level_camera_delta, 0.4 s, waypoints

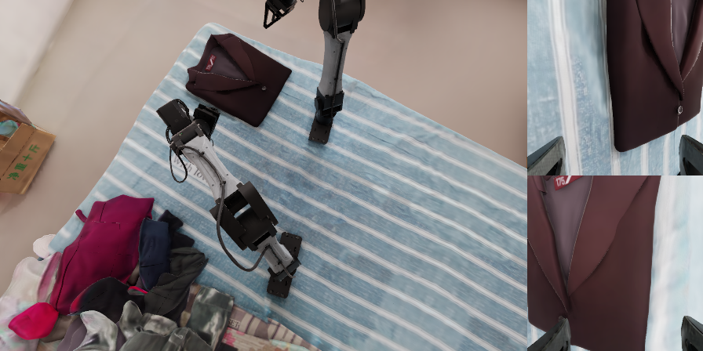R 25 730 712, -52 83 -23, 42 47 77, 69. L -174 745 344, 14 75 64, 41 -63 65, 70. Camera 1073, 0 98 21, 100 0 0

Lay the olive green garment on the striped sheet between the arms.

R519477488504504495501 L504500359463550525513
